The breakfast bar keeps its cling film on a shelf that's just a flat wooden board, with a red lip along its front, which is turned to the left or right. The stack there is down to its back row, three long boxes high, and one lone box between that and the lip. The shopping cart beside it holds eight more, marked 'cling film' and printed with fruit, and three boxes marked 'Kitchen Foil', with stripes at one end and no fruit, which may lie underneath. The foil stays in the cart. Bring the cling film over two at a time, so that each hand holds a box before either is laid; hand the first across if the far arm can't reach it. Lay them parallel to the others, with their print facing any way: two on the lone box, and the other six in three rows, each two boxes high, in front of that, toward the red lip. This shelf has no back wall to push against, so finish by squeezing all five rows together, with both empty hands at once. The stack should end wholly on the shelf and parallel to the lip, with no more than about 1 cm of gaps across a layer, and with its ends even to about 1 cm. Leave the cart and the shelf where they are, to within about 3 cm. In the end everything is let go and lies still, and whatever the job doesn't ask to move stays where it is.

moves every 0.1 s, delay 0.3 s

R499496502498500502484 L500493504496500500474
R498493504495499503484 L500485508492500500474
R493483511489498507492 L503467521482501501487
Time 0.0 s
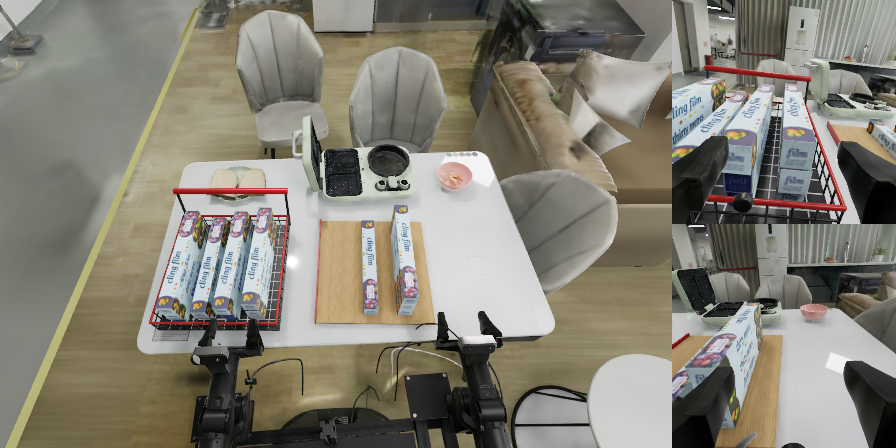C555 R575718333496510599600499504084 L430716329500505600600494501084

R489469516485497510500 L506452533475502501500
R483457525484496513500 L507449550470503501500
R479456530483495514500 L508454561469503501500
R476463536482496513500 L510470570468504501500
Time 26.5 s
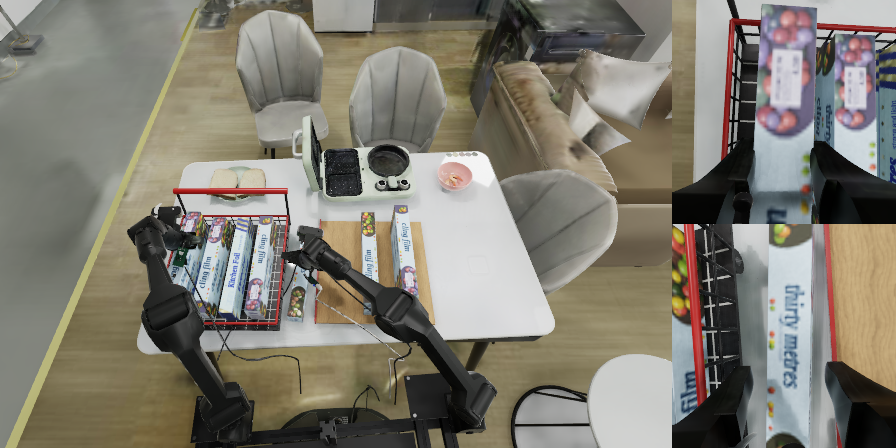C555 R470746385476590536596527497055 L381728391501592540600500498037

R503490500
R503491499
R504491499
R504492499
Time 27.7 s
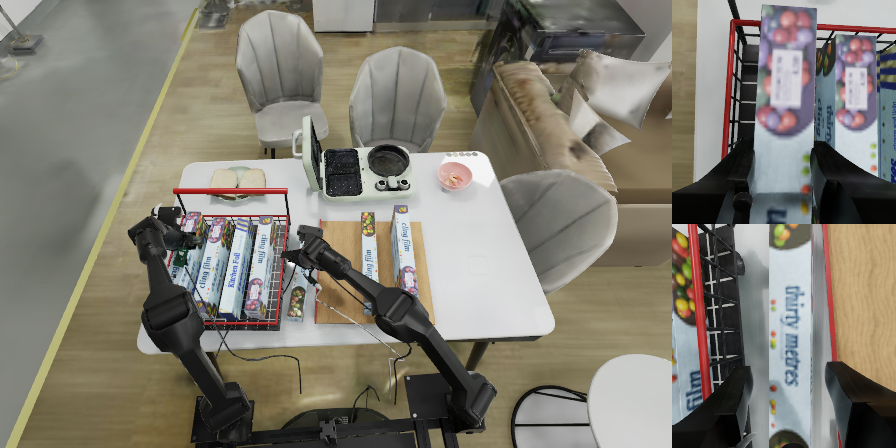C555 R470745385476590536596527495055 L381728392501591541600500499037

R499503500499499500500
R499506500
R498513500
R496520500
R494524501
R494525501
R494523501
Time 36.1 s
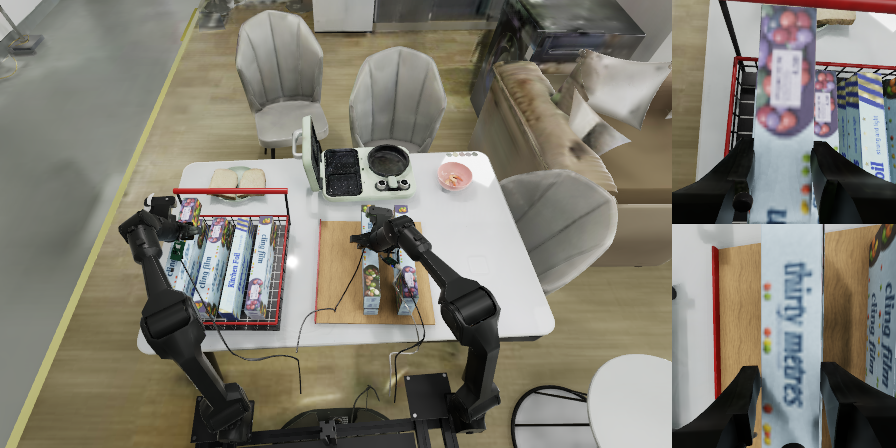C555 R520731390474591532596527503043 L386714393504586550600496499037

R500501498500499500519 L592504502494501479490
R501501497 L591504502494501479490
R502492497 L590503503495501478490
R502482497 L591503503495501478490
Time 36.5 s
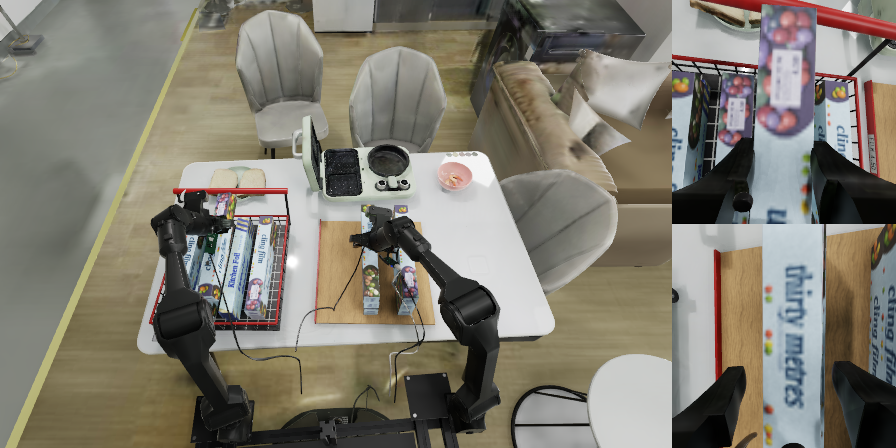C555 R520731391473590534596528503067 L414713397522585549597477497037

R493470493501500503500 L590503503495501479490
R485461489503501507500 L591503503494501479490
R466460478508504517500 L591508503493501479490
R449462469511506526500 L590513504493501478490
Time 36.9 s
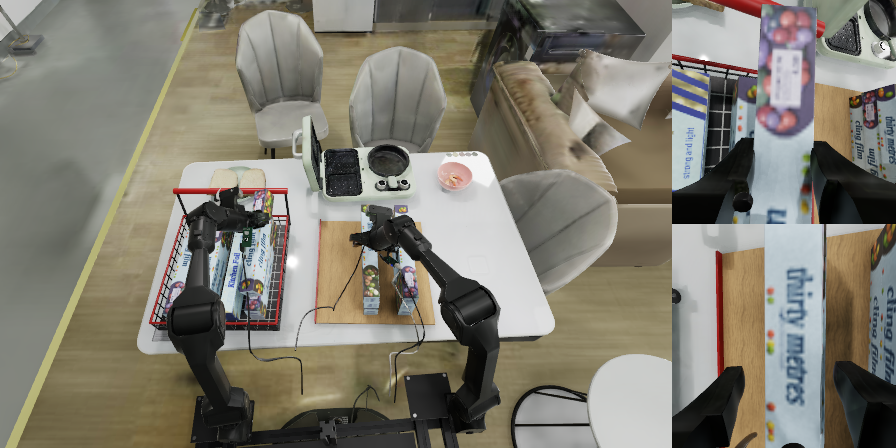C555 R520729391473590534596528503068 L442712400539579547591458496037

R445467462513509533500 L583513504494501480490
R448471460513510535500 L577511504494501481490
R465478471510509528500 L557508502495500486490
R477483482507507519500 L539504500496500490490
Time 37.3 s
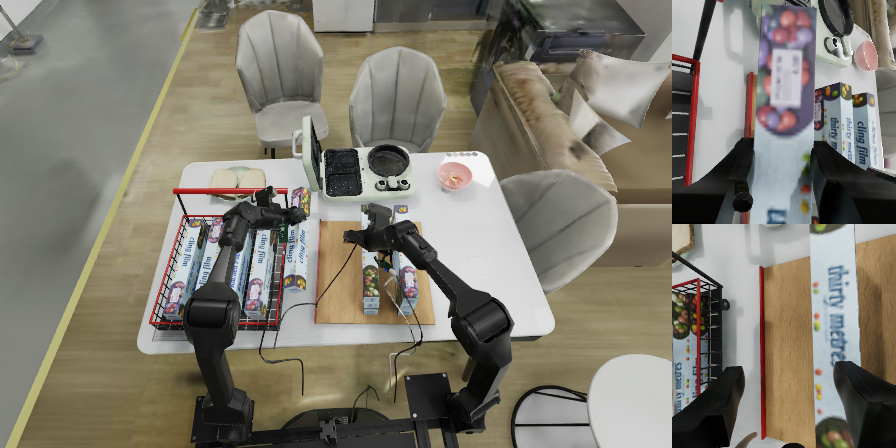C555 R510716384458580543589546501068 L470714402555571544580440496037

R488490493504504510500 L522501499497500493490
R494495498503501505500 L513499498498500495490
R496499501503499501500 L509499498498500497490
R496499501 L507500497497501497490
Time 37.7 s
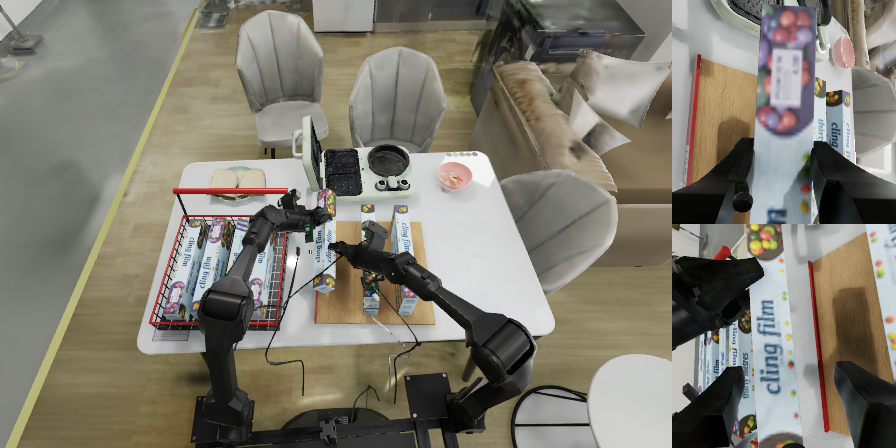C555 R499710374443562554572569497068 L487717404563565542572431497037

R497499502 L507500496497501497490
R497500502 L506500496497501498490
R497500501 L506500496497501498490
R497501500 L505500496498501498490
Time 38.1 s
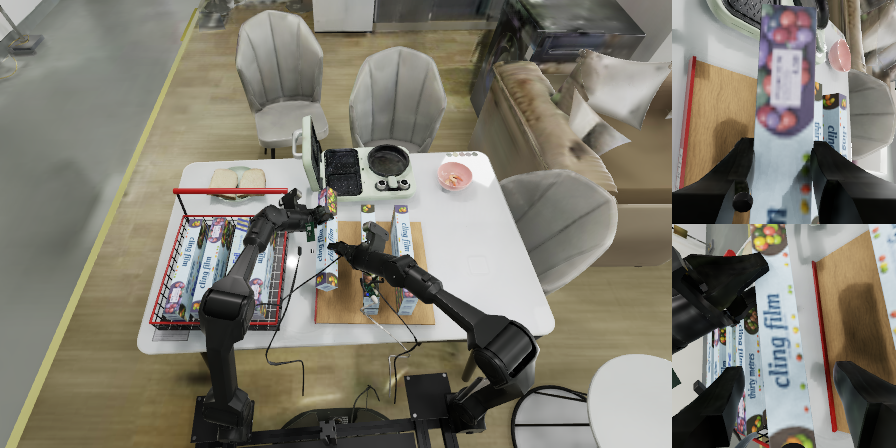C555 R499709373442560555570571497068 L487717405564564544571430497037

R498502500 L504501496
R499502500 L503501497
R500503501 L501501498
R500502501 L500502498
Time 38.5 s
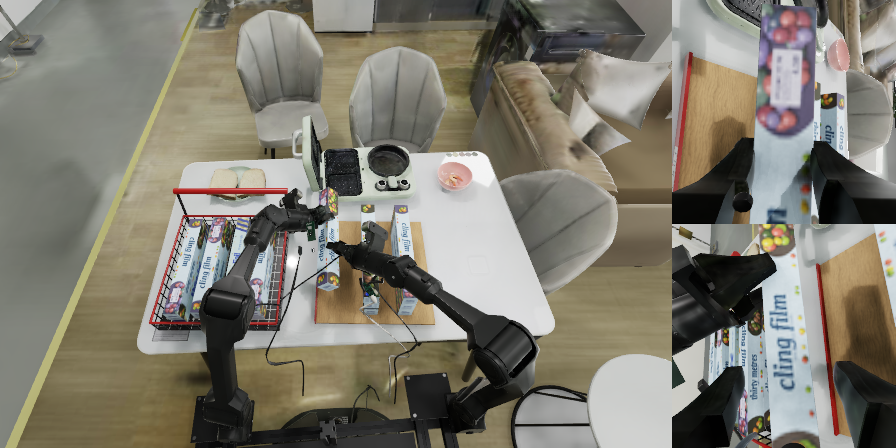C555 R498709373441558556570572499068 L488716404565563543570429499037

R500502501 L499502499
L499502499
hold
hold
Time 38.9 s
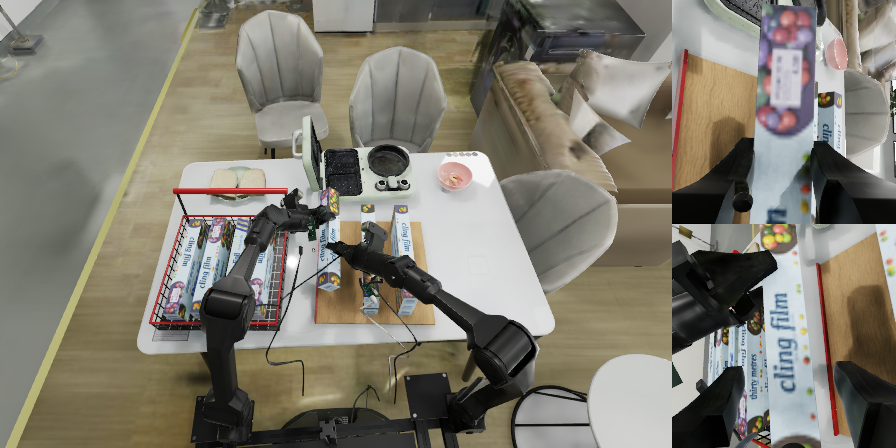C555 R498709373441558556570571499068 L489716404566563542569428499037

hold
hold
hold
R498503503
